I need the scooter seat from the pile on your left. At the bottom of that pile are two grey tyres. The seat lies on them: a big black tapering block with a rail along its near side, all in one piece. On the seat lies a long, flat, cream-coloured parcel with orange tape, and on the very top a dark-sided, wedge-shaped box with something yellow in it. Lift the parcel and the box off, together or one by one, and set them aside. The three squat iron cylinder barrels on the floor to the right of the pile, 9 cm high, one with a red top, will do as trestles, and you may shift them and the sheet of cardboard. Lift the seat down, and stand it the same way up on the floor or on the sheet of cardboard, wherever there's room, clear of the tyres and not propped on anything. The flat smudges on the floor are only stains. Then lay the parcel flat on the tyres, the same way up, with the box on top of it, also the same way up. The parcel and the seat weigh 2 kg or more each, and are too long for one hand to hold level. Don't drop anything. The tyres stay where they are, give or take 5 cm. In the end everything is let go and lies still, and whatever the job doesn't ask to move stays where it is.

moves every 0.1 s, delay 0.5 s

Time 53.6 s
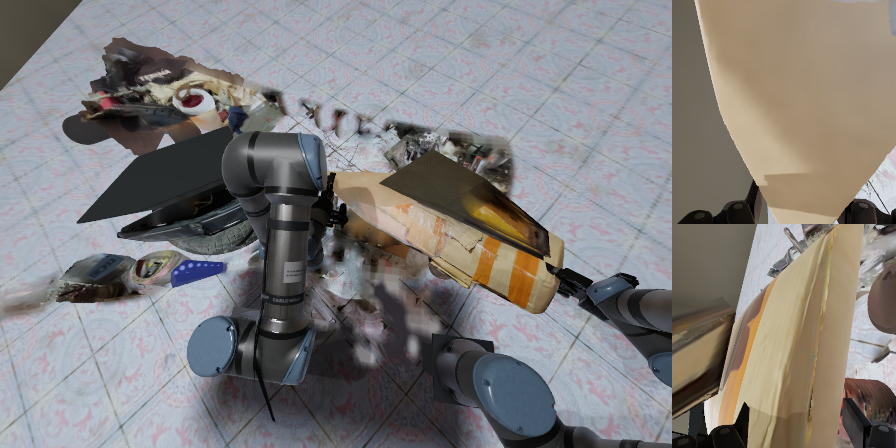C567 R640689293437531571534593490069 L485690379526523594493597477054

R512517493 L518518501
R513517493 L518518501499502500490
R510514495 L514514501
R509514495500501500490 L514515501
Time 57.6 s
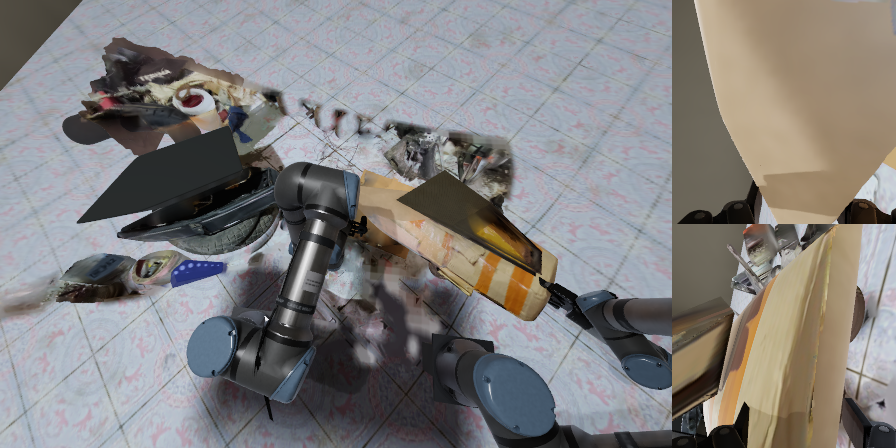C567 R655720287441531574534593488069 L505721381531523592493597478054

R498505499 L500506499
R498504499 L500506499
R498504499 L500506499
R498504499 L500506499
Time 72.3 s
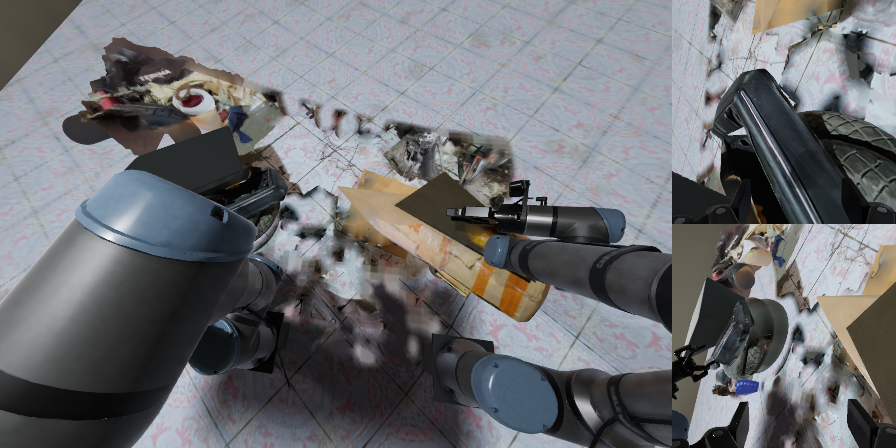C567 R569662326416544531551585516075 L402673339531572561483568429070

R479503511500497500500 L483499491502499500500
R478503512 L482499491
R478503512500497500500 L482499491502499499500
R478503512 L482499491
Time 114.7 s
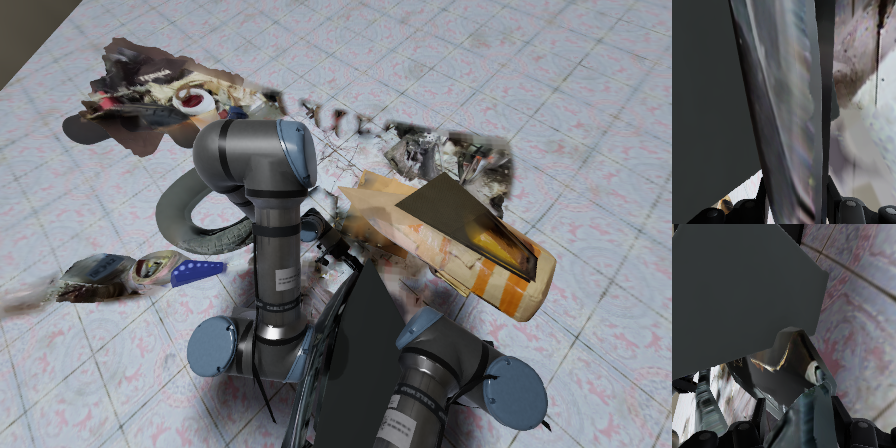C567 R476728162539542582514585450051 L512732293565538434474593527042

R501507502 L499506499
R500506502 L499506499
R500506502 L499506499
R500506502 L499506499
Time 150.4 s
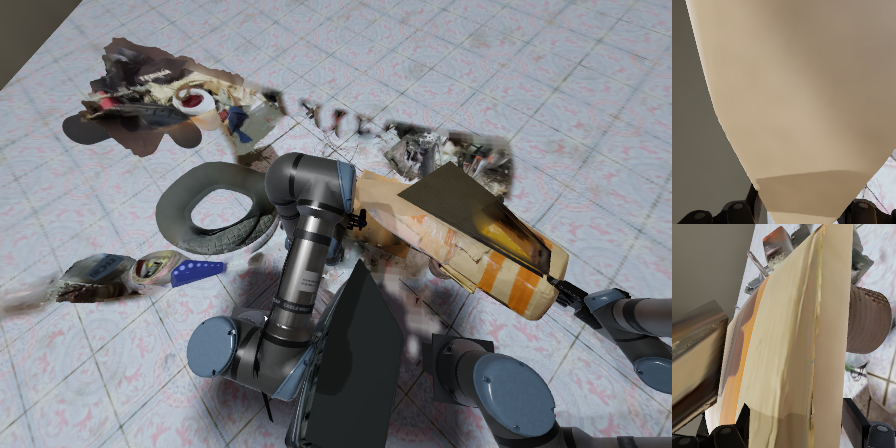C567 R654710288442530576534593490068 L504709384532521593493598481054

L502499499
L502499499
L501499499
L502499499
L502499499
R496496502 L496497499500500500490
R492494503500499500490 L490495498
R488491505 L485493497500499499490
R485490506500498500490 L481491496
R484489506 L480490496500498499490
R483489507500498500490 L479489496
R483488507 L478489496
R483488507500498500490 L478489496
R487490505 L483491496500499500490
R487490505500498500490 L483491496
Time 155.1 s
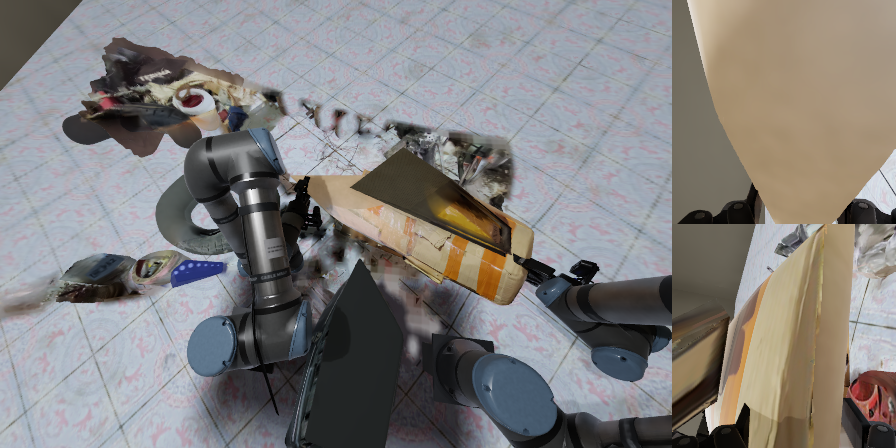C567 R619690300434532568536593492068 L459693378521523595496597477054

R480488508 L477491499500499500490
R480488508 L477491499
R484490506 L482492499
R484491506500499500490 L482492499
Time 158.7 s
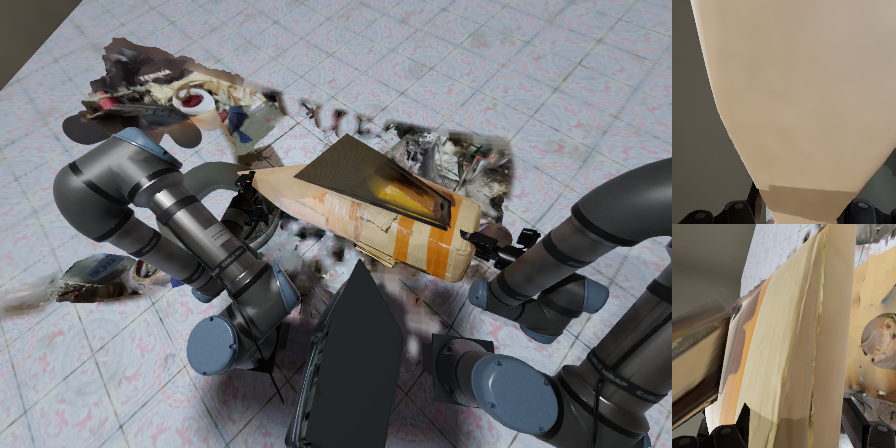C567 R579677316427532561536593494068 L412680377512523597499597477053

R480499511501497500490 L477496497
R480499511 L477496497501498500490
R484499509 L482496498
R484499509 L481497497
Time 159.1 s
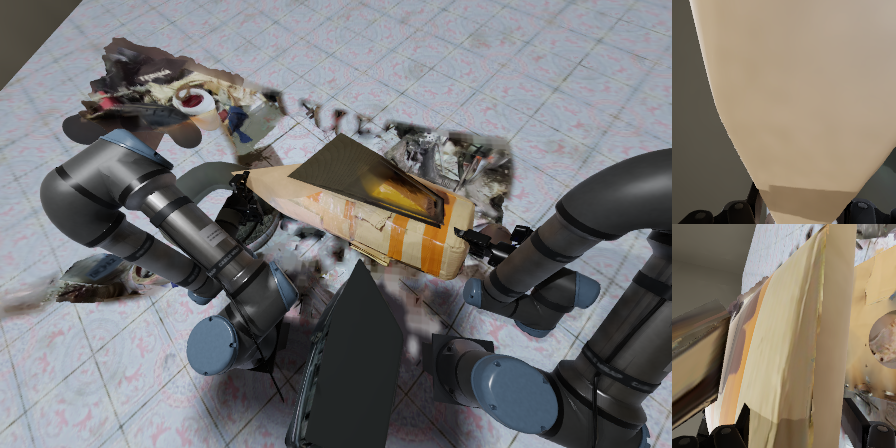C567 R575677318426532560536593495068 L407679377510524597498597476053

R484500510501498500490 L481497496500498500490
R483500511 L480497495
R482500512501497500490 L478497495500498500490
R481500512501497500490 L478497495501497500490
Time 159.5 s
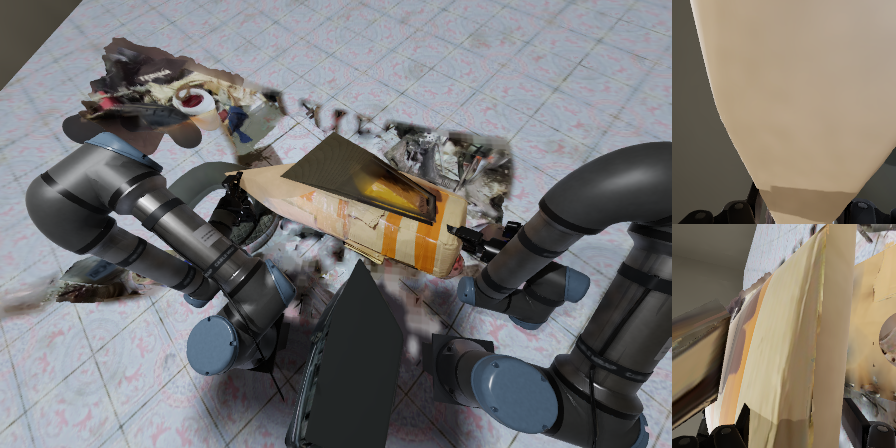C567 R570677320425531558536593496068 L401679376508523597499597477053

R481500512501497500490 L477498495
R481500512501497500490 L477498494501497500490
R481500512501497500490 L477498495
R485499509 L482498495
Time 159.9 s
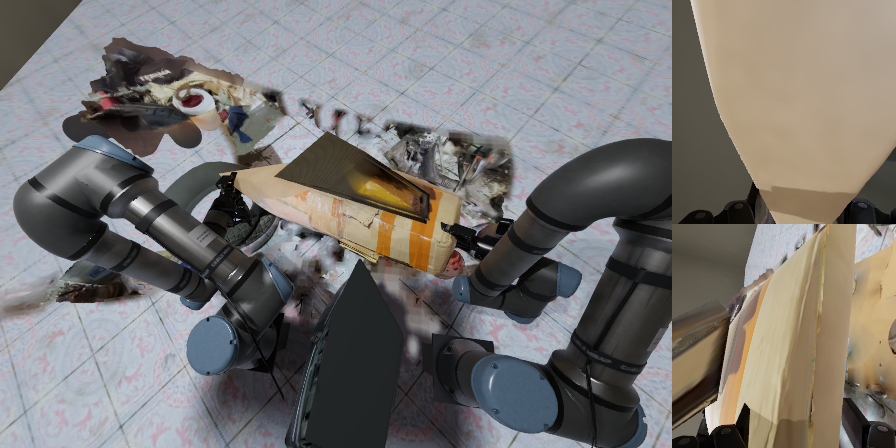C567 R566677322424531557536593497068 L397678375507523597499597477053

R485499510 L482498495500498501490
R484499510501497500490 L482498494
R483499511501497500490 L480498493500498501490
R482499512501497500490 L479499492500497500490
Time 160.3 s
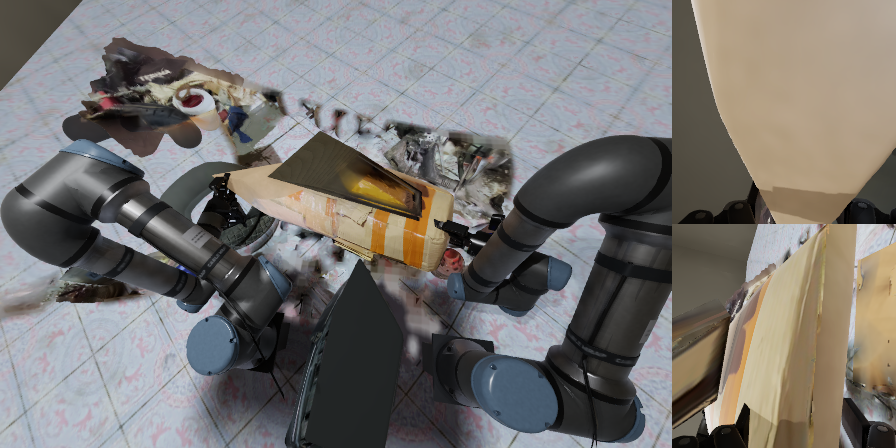C567 R561677325423531555536593498068 L390678374504523597499597477053

R482499512501497500490 L478499492
R482499513501497500490 L478499492500497500490
R481499513501497500490 L478499492
R481499513501497499490 L478499492501497500490
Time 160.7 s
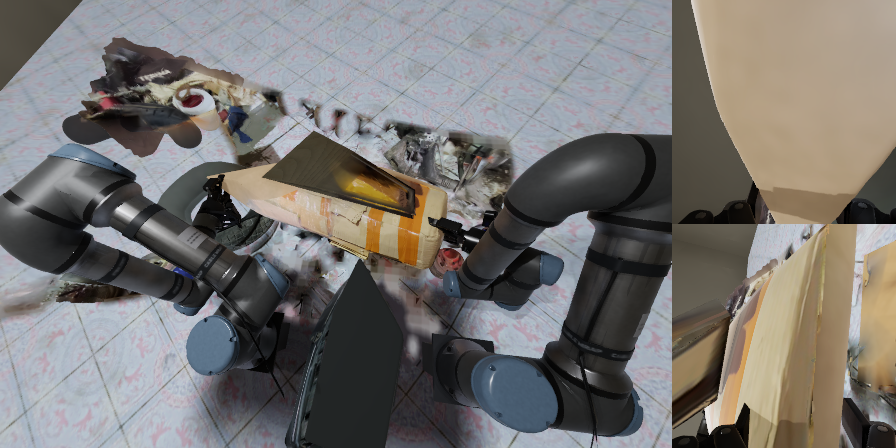C567 R558677326422531554536593498068 L386677373502523597499597477053

R485498511501497499490 L482499493
R485498511501497499490 L483499493501497500490
R485499511501497500490 L483499492
R484499512501497500490 L481500491500497500490
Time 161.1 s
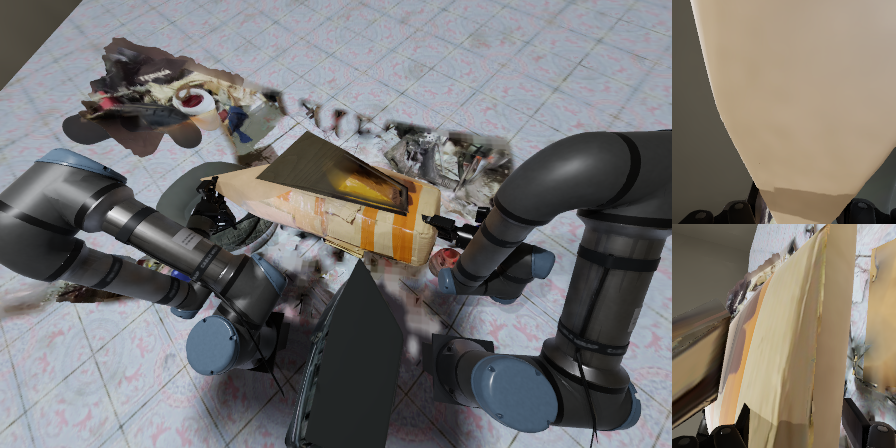C567 R553678329420530552535594500068 L381677371500523597500597477053

R483499513501497500490 L480500490
R482499513501497500490 L479500490500497500490
R481498514501496500490 L479500490500497500490
R481498514501496500490 L478500490500497500490
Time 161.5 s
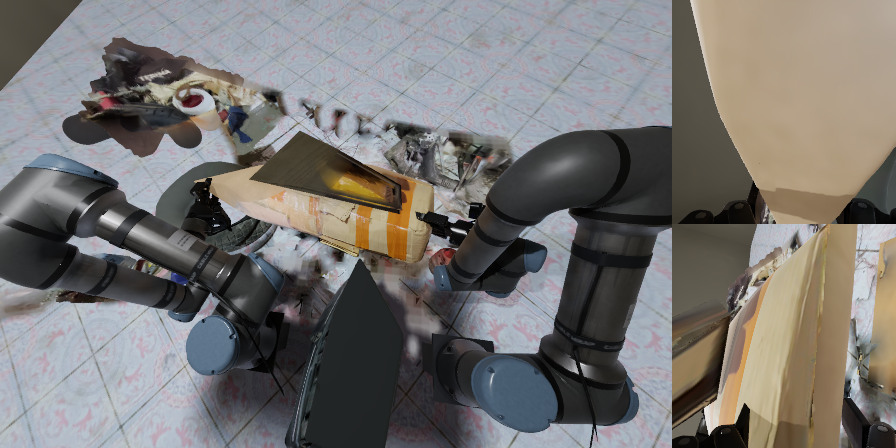C567 R549677331419531550536593501068 L375677369497522597500598478053

R481498514501496500490 L478500490500497500490
R484498511501497500490 L483500492
R484498511501497500490 L483500492500497500490
R484498512501497500490 L483499491
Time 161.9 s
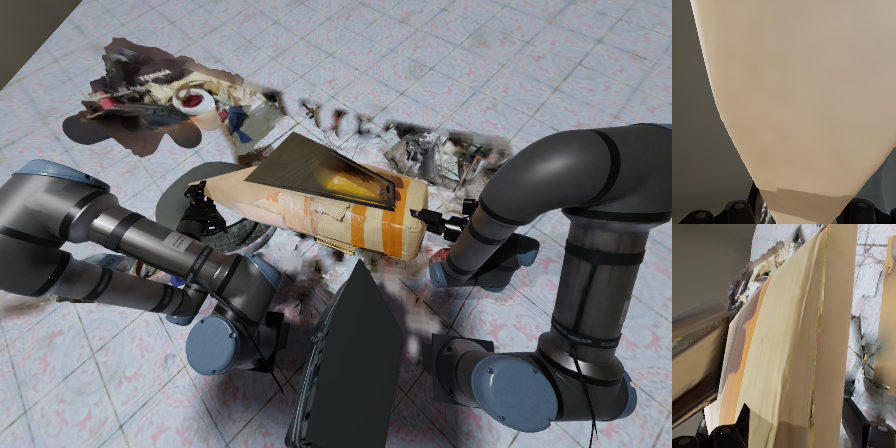C567 R545678334418531548536593502068 L370677367495522597501597478053

R482498513501497500490 L481499491500497500490
R481498513501497500490 L480499490500497500490
R480498514501496499490 L479500490500497500490
R480498514501496499490 L479500490501497500490
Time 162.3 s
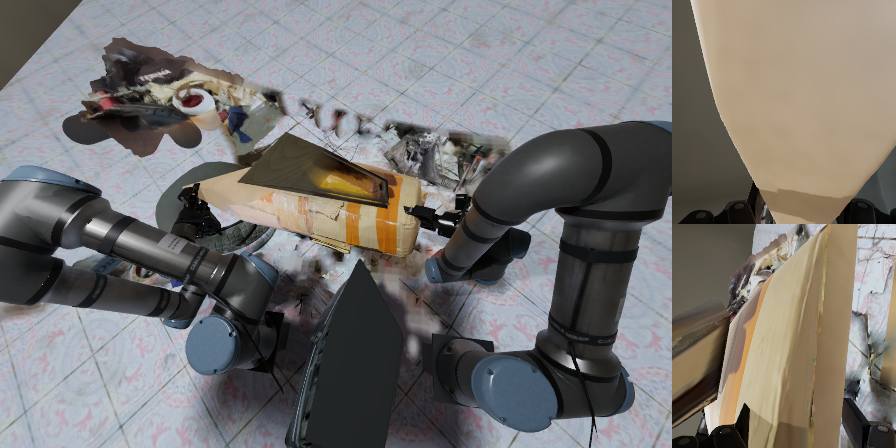C567 R541678337416530545535593503068 L365678364492523597501597478053

R480498514501496499490 L479500490501497500490
R480498514501496500490 L479499490501497500490
R484498512 L483500492
R483498512 L483500492500497499490
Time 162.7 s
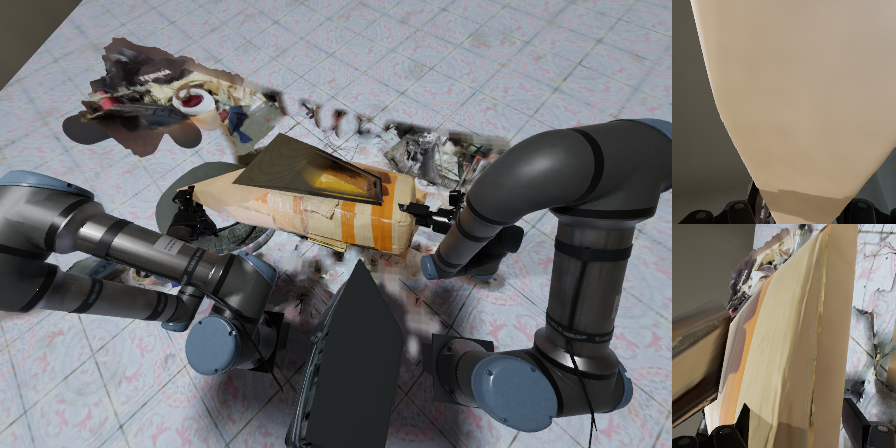C567 R537678339415530543535593504068 L360678362489523597502597477053

R482498512500497500490 L483500492
R481498512500497500490 L481500491500497500490
R479498513500497500490 L480499491
R478497513501496500490 L479499491500497500490
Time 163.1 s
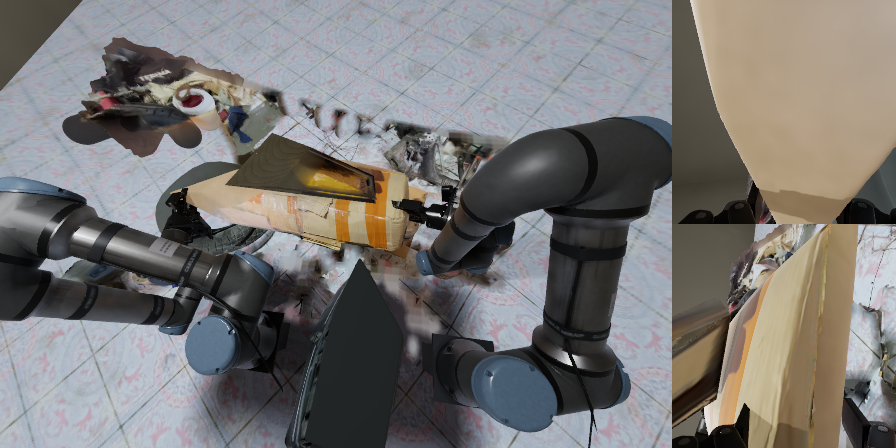C567 R532678342414531541536593505068 L355678360487522597503597478053

R478497514501496500490 L479499491
R478497514501496500490 L479499491500497500490
R478497514501496500490 L478499491500497500490
R481497512501497500490 L482499492
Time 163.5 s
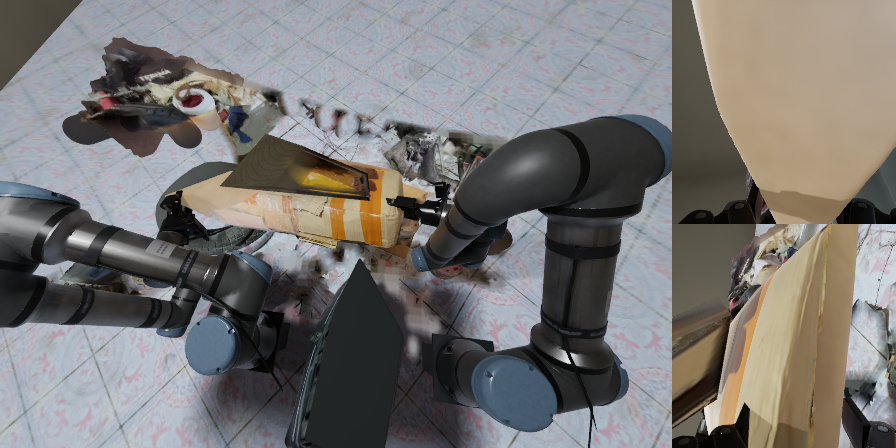C567 R528678344413531539535593505068 L351678358484523596504597478053

R481497512 L483499492500497500490
R481497512501497500490 L483499492
R480498512501497500490 L482499492500497500490
R479498513501497500490 L481499492
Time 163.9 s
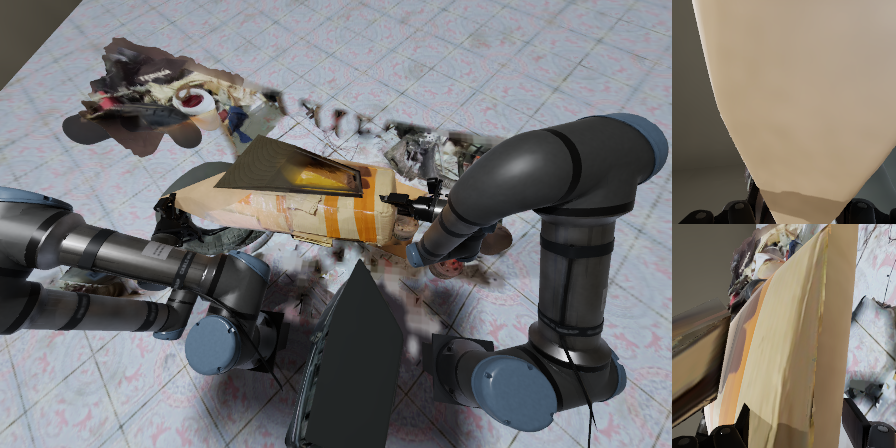C567 R522678347412531535535593506068 L344678355481523596504597478053

R478498513501497500490 L480499492501497500490
R477498513501497500490 L479499492501497500490
R477499513501496500490 L479499491501497500490
R477499513500496500490 L479499491
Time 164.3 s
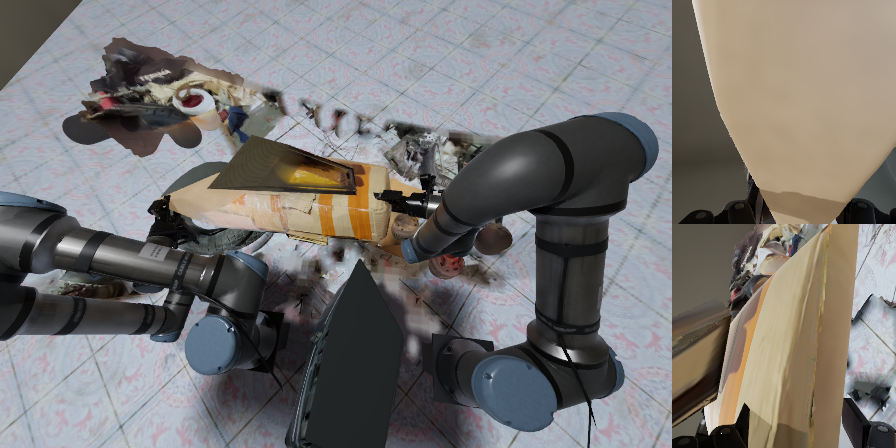C567 R518678349411531534535593507068 L340678354479523595505597478053

R482499511500497500490 L484500493500498500490
R482499511 L484500493500498500490
R481499511500497500490 L484499493500497500490
R480499511501497500490 L482499493
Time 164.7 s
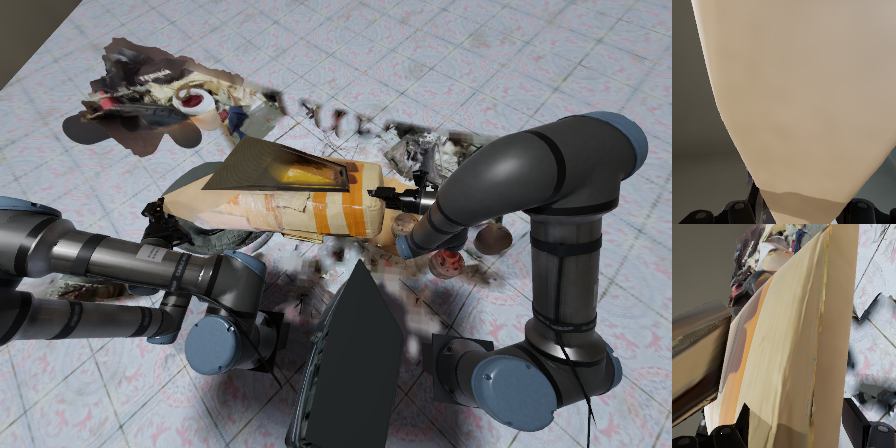C567 R513678352410531531535593509068 L335678351476523594505597478053

R478499512501497500490 L481499492500497500490
R477499512501497500490 L481499492
R477499513501496500490 L480500491500497500490
R477498513500496500490 L480500491500497500490
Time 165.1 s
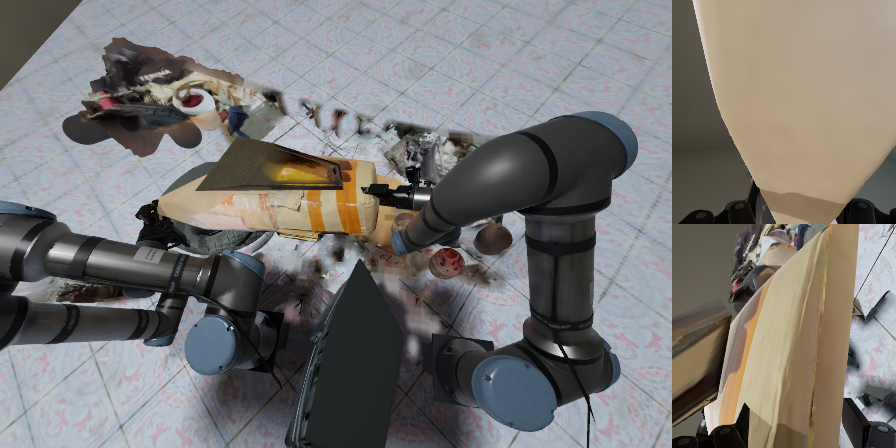C567 R508678355409531529535593509068 L330678349474523594506597478053

R477498513500496500490 L480500491500497500490
R481498510500497500490 L484499493
R481498510 L485499493500497500490
R481498510501497500490 L484499493
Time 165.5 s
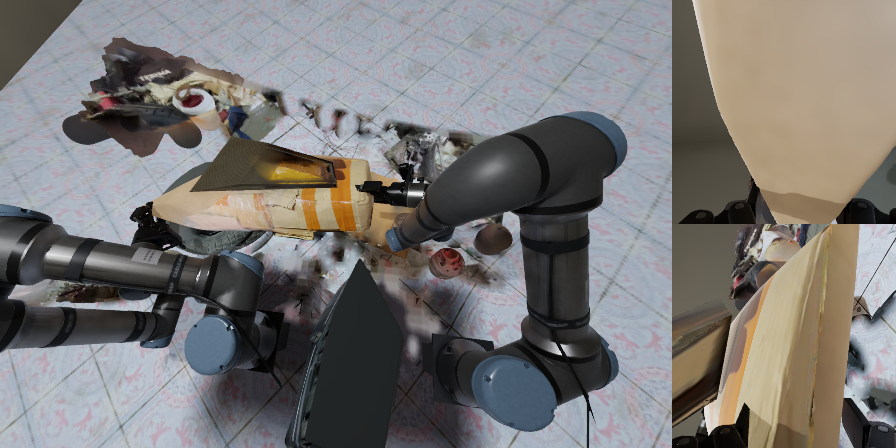C567 R503678357409531527534593510068 L325678347472523593507597478053

R479499511501497500490 L483500492500497500490
R478499512501497500490 L482500492
R477499512501496500490 L482500492500497500490
R477499512501496500490 L482500492500497500490
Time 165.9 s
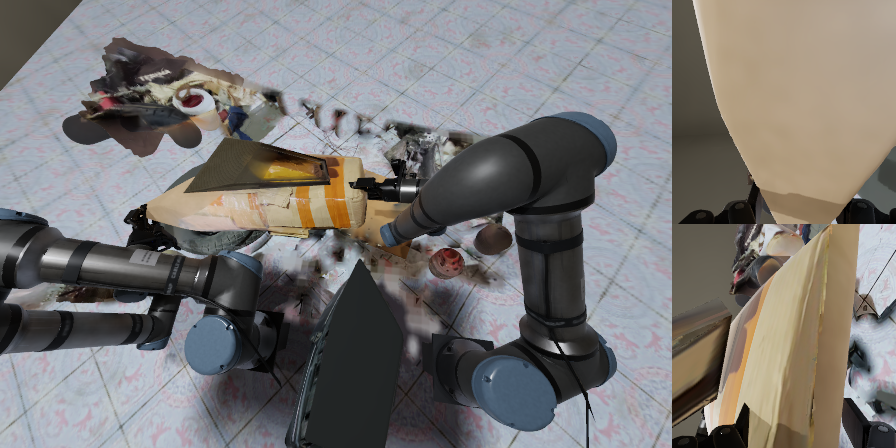C567 R498678360408531524534593511068 L321678345470523592507597478053

R477498512501496500490 L481499491501497500490
R477498512501496500490 L481499491501497500490
R481498510501497500490 L485500493
R481498510 L485500493500497500490
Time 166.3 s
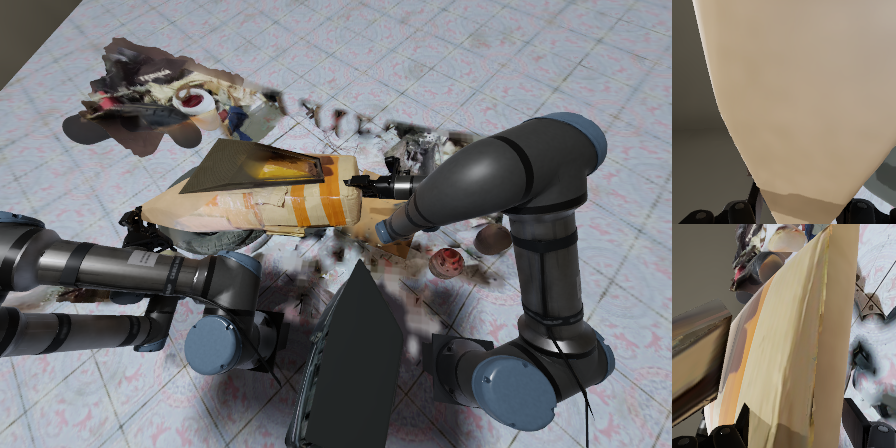C567 R494678362408531522534593511068 L317678343467523592508597478053

R481499510500497500490 L485501493
R479499511500497500490 L484501492500497500490
R478499512501497500490 L483501492
R477498512501496500490 L483501491500497500490
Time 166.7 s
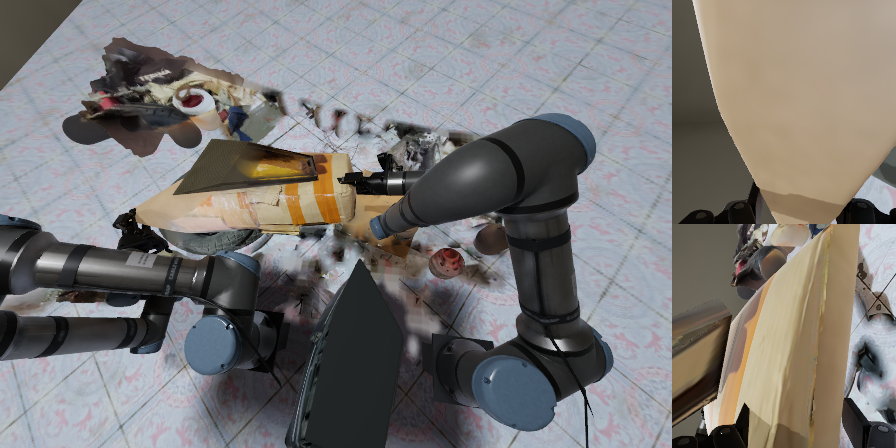C567 R489678365407531519534593513068 L312678341465523591508597479053

R477498512501496500490 L483501491500497500490
R477498512501496500490 L483501491500497500490
R476498512501496500490 L482501491500497500490
R480498510 L486501493
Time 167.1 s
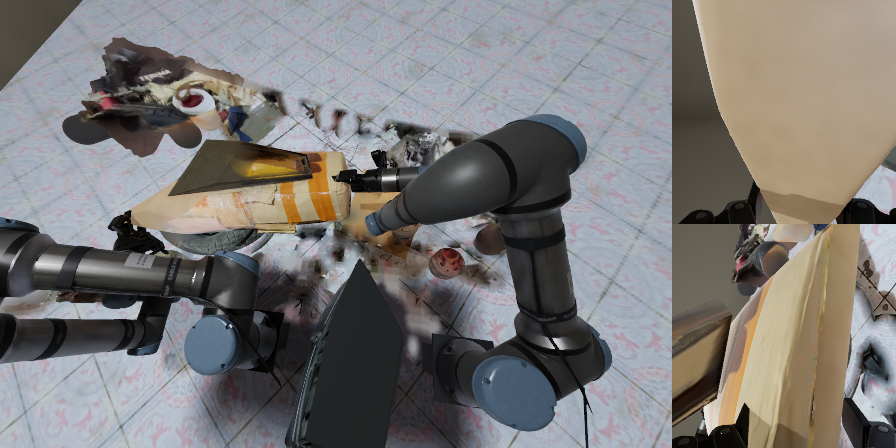C567 R484678367407531517533593513068 L308678339463523590509597479053

R480498510 L486501493500497499490
R480498510501497500490 L486502493
R479498510501497500490 L485502493501497499490
R478498511501497500490 L484502492
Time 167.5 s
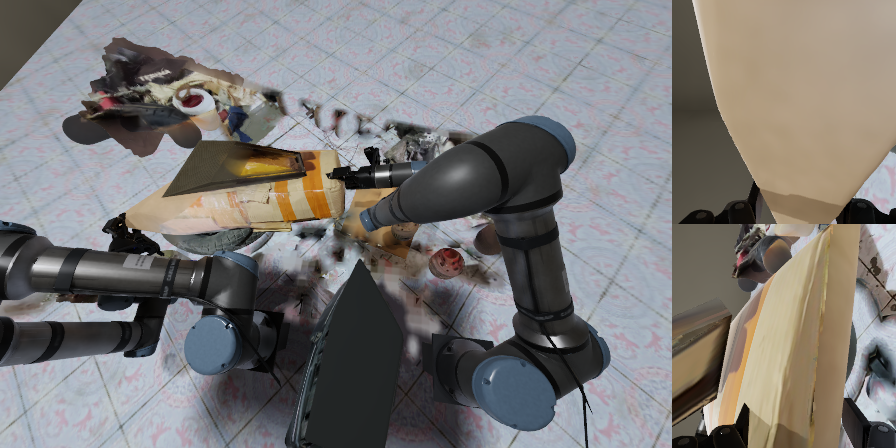C567 R480678369406531515533593514068 L304678338460523589509597479053

R477498511501497500490 L484502492501497500490
R476498511501496500490 L483502492500497500490
R476498512501496500490 L483502492500497500490
R476498512501496500490 L483501492500497500490
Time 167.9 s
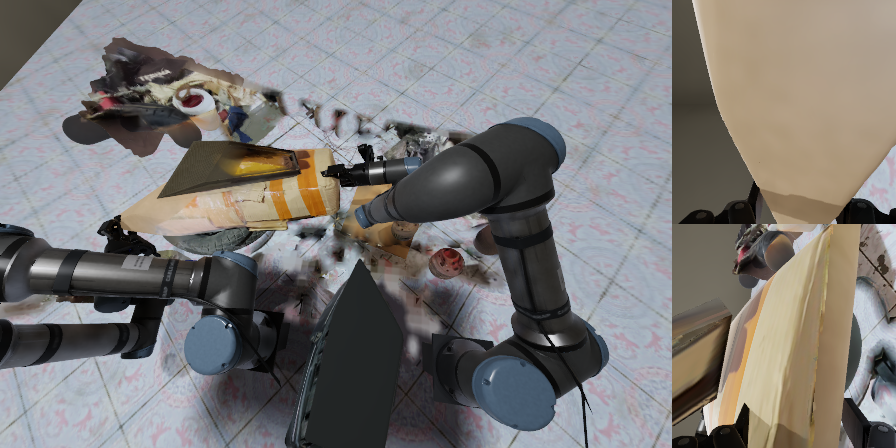C567 R475678372406531513533593515069 L300678336458523588510597479053

R480498509501497500490 L487501493
R480498509 L487502493
R480498509501497500490 L487502493500498500490
R479498510501497500490 L486502493500497500490
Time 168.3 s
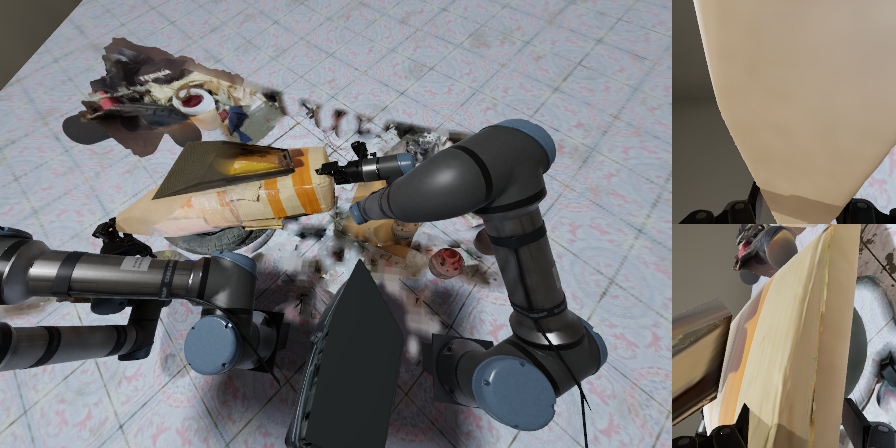C567 R470679374406531511533593516069 L296679334456523587510597480053

R477498511501497500490 L485502493500497500490
R477499511500497500490 L484502492500497499490
R476499511500497500490 L484502492500497499490
R476499511500496500490 L484502492
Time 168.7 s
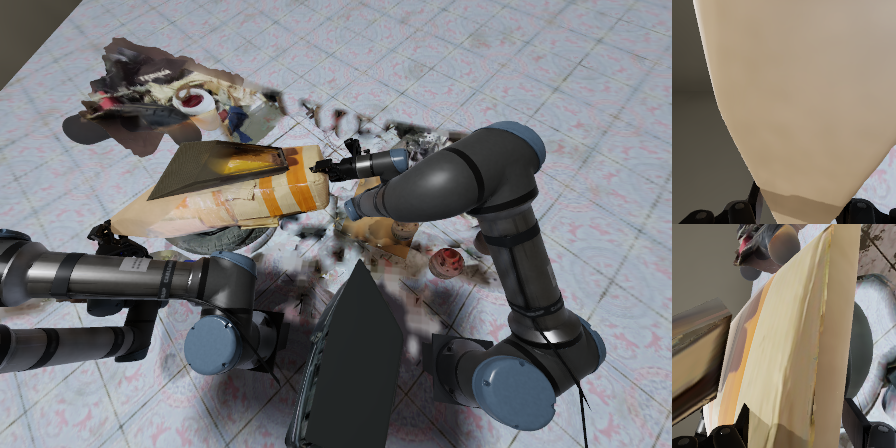C567 R465679376405531508532593517069 L292679332454523586511597480053

R476499511501496500490 L484502492501497499490
R480498509501497500490 L488502494
R480498509501497500490 L488502494
R480499509 L487503494500497500490
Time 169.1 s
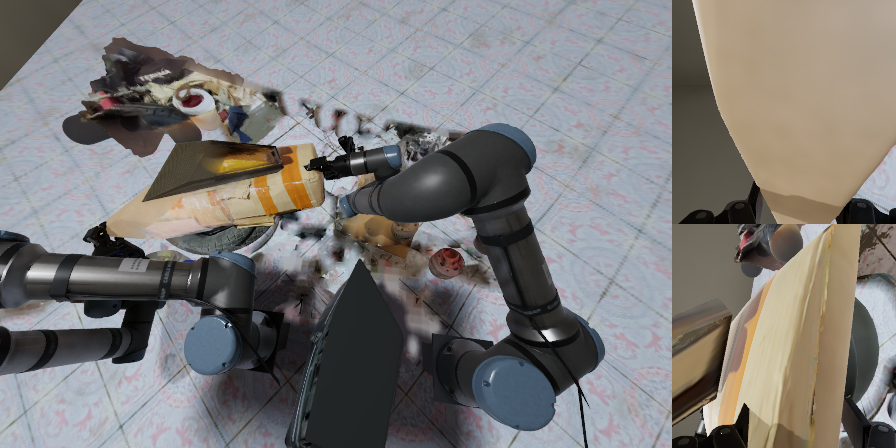C567 R460679379405531506532593517069 L289679330452523585511597480053

R478499509501497500490 L486503493
R477500510501497500490 L486503493500497500490
R476500510501497500490 L485503492
R476500510501496500490 L485503492500497500490
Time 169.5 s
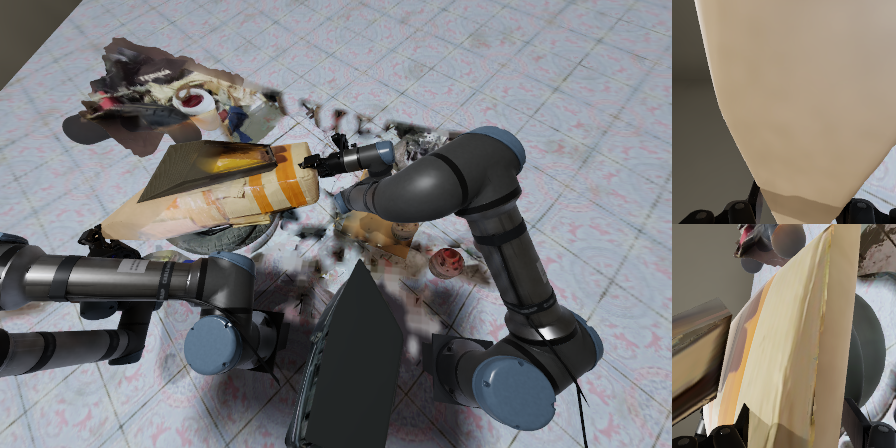C567 R455679381405532504532593518069 L284679328450523584512597481053

R476500510500496500490 L485503492
R476499510500496501490 L485503493500497500490
R480499508 L488502494
R480499508 L488503494
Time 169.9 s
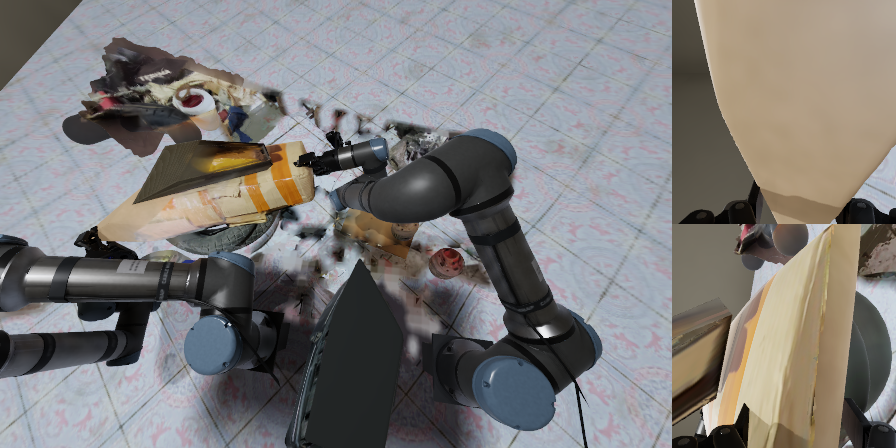C567 R450680383405532502531593519069 L281680326448523582513597481052

R480500508501497500490 L488504494500498500490
R478500508 L487505494500498500490
R477501509501497500490 L486505493500497500490
R476502510501497500490 L486505493
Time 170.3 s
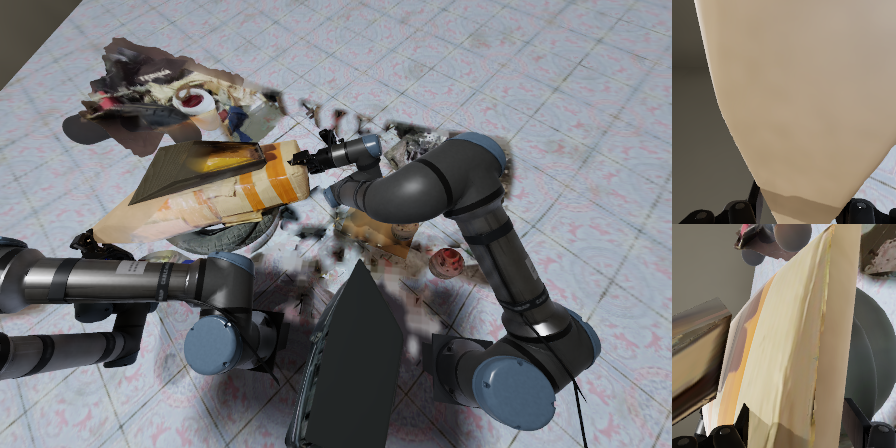C567 R444680386405532499531593519069 L277680324446523581513597481052

R476502510500497500490 L486505493500497500490
R476502510500497501490 L486505493
R480501508 L489504494
R483505506500497501490 L491509495500498499490
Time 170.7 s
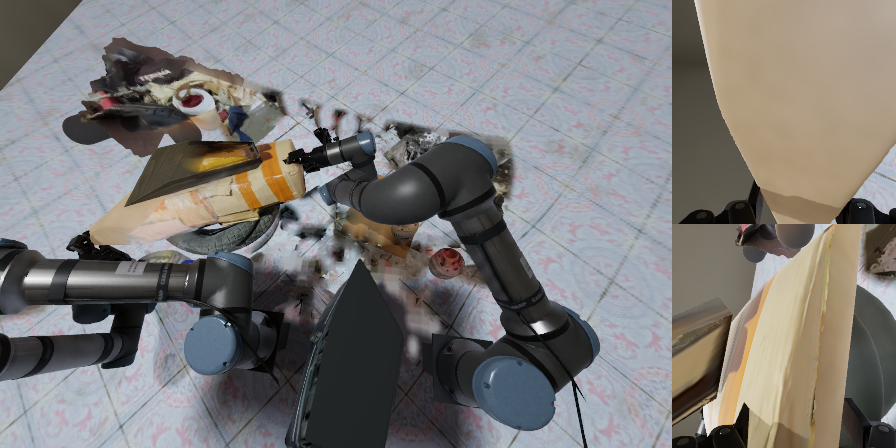C567 R440681387405532497530593520069 L274681323444523580513597481052

R486509505 L492513496
R487512504 L493516497
R490510503 L495515498
R492509502 L497513498
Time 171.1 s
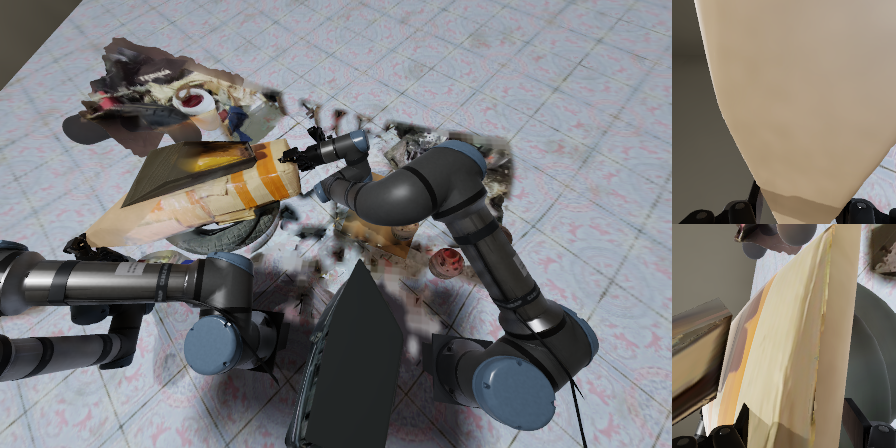C567 R435682390405532495530593520069 L270682321442523578513597481052

R494507501 L499511499
R496506501 L500511499
R497506500 L500511500
R497506500 L501511500
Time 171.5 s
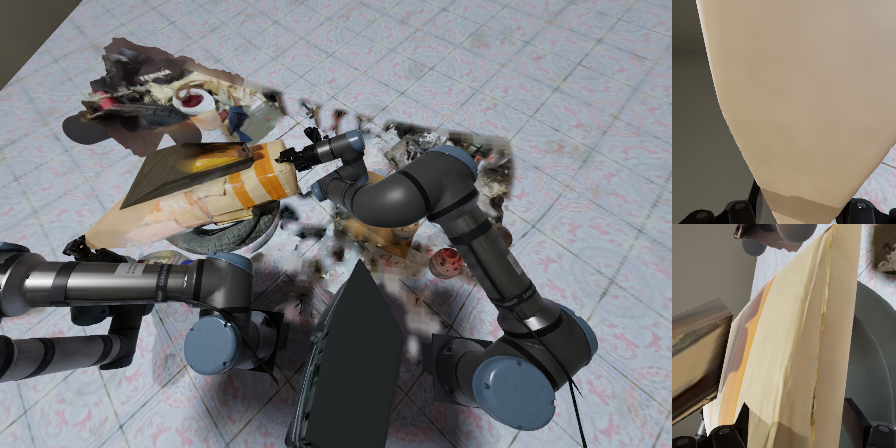C567 R432685391405531494529593520069 L268684320442523578514597481052

R497506500 L501511500
R497506500 L501511500
R498506500 L501511500
R498506500 L501511500
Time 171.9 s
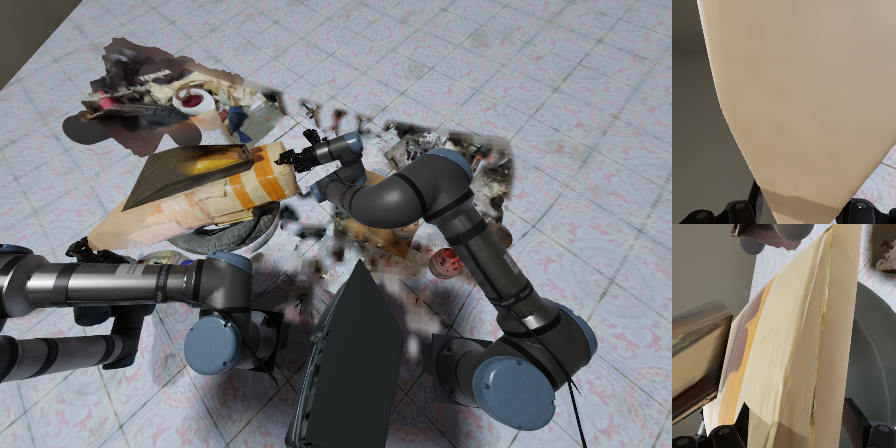C567 R431688391405531493529593520069 L268687320441524578514597481052

R498506500 L501511500
R498504500 L501508500
R498503501 L501508500
R498503501 L501508500
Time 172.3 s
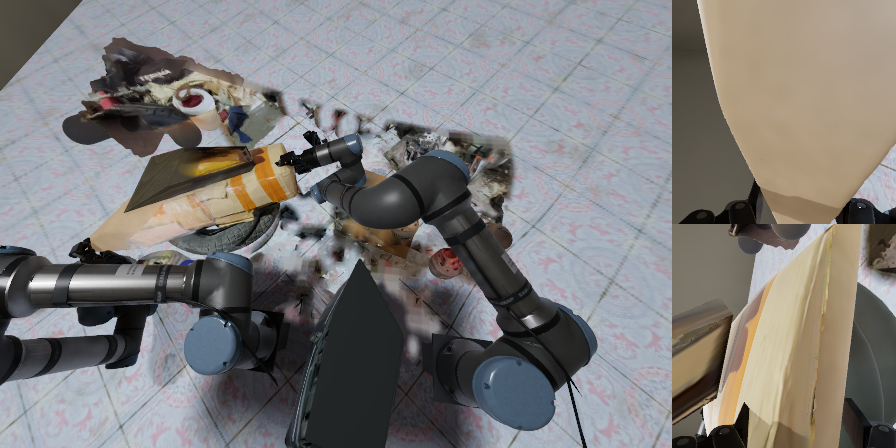C567 R431690391405531493529593520069 L268689320441524578514597481052

R498502501 L501507500
R498502500 L501507500
R498502500 L502507500
R498502500 L502507500
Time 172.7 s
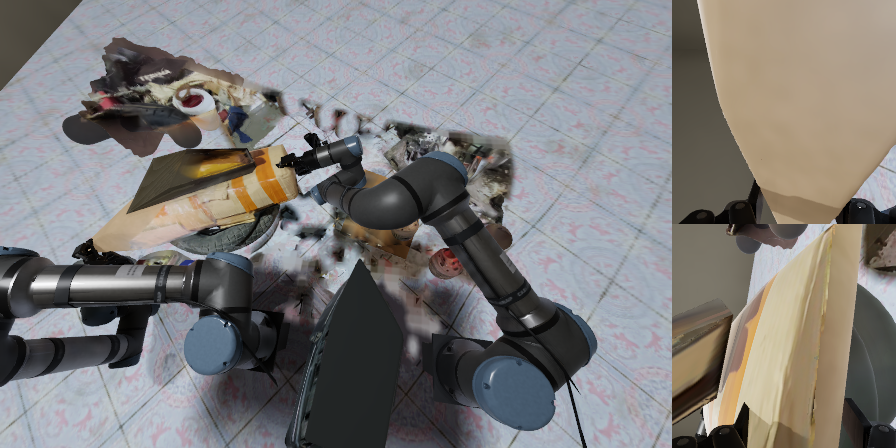C567 R431693391405531493529593520069 L268692319441524578514597481052

R498501500 L502506501
R498501501 L501506501
R498500501 L501505501
R498500501 L501505501
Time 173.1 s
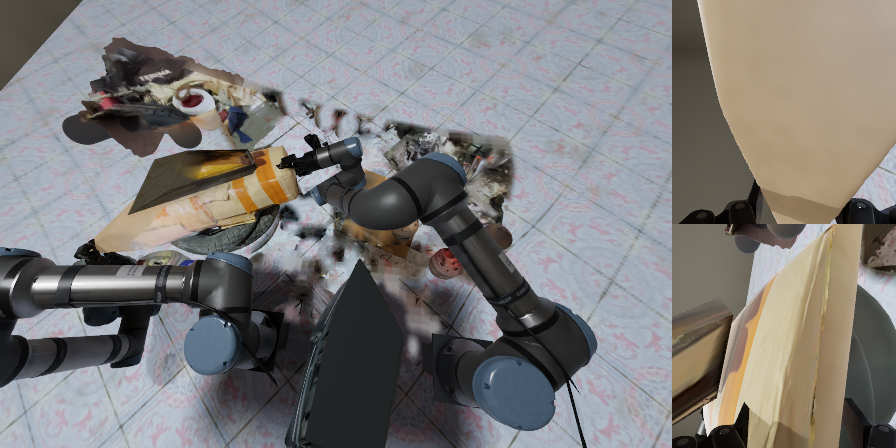C567 R431694391405531493529593520069 L267693319441524578515597481052

R498500501 L502505501
R498500500 L502505501
R498501500 L502505501
R498501500 L502505501
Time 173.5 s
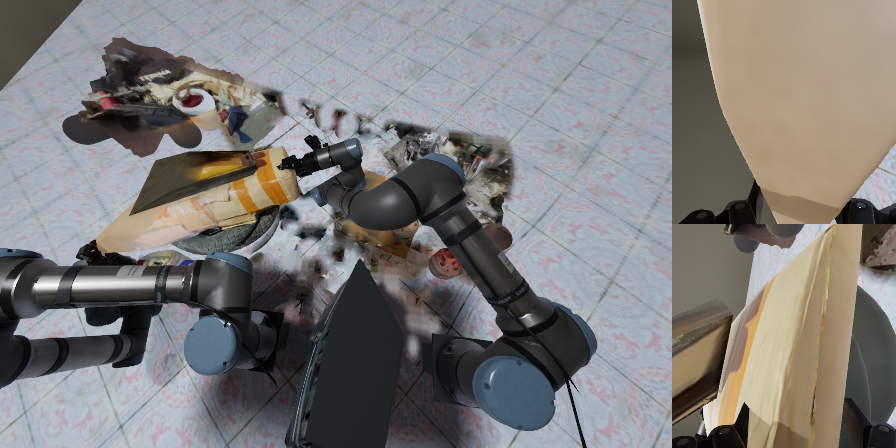C567 R431695391405531493529593520069 L267695319441524577515597481052

R498502500 L502506501
R498502500 L502506501
R499503500 L502506501
R499503500 L502506501
